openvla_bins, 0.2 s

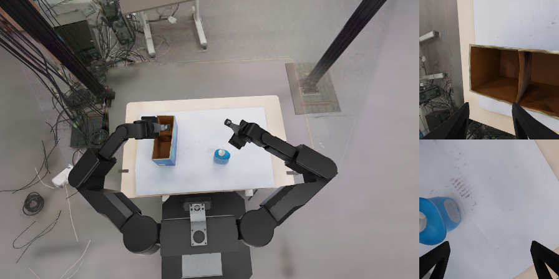R 131 -20 1041, -26 6 96, 52 -83 19, 84. L -256 -69 1034, 21 -18 96, 4 98 17, 44. Camera 1213, 0 -31 -95

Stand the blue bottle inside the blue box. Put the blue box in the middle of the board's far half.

116 141 121 126 118 119 216 134 113 142 101 138 133 115
